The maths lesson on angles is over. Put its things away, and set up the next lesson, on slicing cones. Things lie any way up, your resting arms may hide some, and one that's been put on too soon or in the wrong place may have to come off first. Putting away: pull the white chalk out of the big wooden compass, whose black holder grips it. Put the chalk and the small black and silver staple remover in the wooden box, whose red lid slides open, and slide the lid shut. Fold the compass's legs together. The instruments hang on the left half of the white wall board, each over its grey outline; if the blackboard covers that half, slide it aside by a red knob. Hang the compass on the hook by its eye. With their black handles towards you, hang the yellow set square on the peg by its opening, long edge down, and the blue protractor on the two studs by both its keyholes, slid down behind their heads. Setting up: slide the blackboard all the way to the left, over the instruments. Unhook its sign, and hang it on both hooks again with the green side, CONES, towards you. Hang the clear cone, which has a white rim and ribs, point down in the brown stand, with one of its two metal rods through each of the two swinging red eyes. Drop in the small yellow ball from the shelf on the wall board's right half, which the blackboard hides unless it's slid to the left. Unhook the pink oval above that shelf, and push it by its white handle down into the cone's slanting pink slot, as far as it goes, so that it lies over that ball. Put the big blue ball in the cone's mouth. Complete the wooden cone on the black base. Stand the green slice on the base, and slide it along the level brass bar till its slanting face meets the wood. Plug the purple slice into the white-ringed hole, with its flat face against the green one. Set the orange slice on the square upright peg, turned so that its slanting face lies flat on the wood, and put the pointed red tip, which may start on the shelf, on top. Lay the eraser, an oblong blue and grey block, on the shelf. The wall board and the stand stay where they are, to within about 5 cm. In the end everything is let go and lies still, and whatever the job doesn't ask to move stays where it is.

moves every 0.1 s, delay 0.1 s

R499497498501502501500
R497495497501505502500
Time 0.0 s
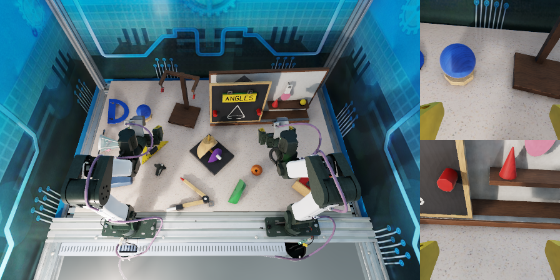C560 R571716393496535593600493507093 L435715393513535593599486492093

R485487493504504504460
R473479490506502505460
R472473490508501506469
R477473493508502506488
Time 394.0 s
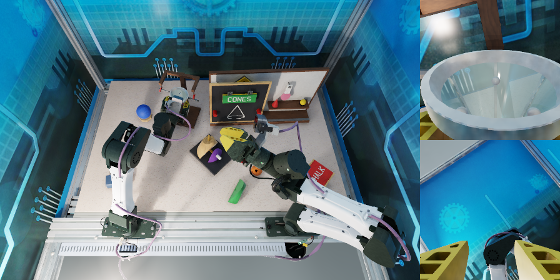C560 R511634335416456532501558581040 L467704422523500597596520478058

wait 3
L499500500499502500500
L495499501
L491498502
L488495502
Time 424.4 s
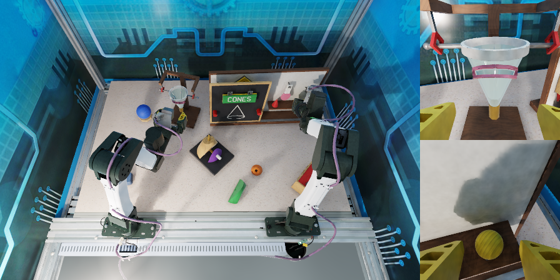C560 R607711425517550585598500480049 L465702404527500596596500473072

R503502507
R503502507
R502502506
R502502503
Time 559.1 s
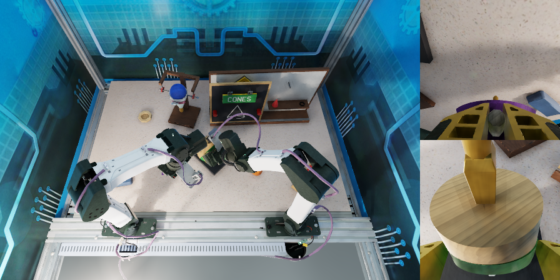C560 R504725371446567551570501572078 L468706340478596516442500419012

R501502500499500499516
R509503491497500497510
R516505479494499495500
R522498473495500495500
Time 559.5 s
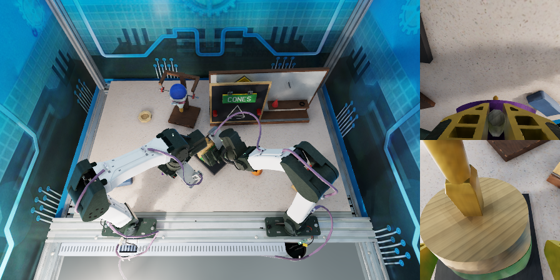C560 R505725372446566552571501571092 L468706340478596516442500419012

R527490469495500496500
R531488472497504497500 L499499499
R533493477497507496500 L497499498499500502490
R537506480493513495494 L501493496500501501490
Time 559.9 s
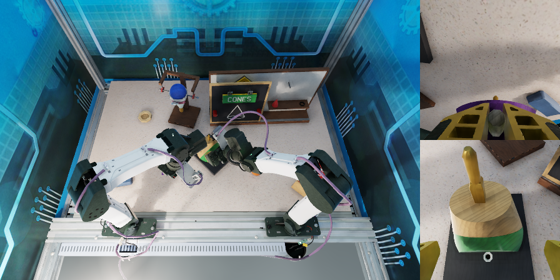C560 R508718369445565553571501571092 L468706340478596516442500419012

R541515483491517495494 L504487493501503500490
R552516485489525496488 L509485494501504500490
R562513485489530497488 L513484497502504499490
R571510485489535499488 L524490505502504500490
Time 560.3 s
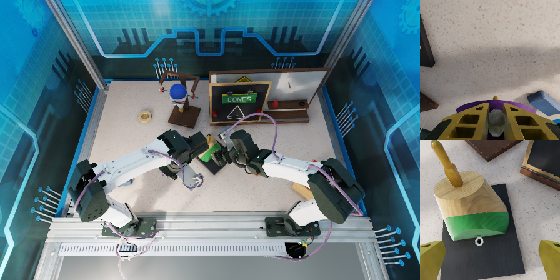C560 R515715368451565557578504562083 L470706338479596516439500421012

R576509484490538499490 L532498510500504503490
R578513482489539498494 L545507518499505505490
R579516481488540498500 L552513523499505506490
R579517480487540498500 L556515526500505506490
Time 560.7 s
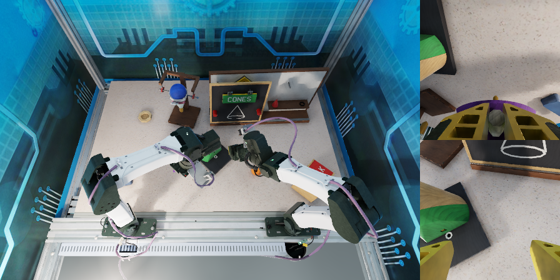C560 R535711368471567569595512528068 L482705342481596518434501425012

R579517479487540498500 L557515527501505505490
R576516479487539497500 L554518529501504505490
R573514480488537498500 L551521531501502505490
R563511481490532498500 L547523532501502503490
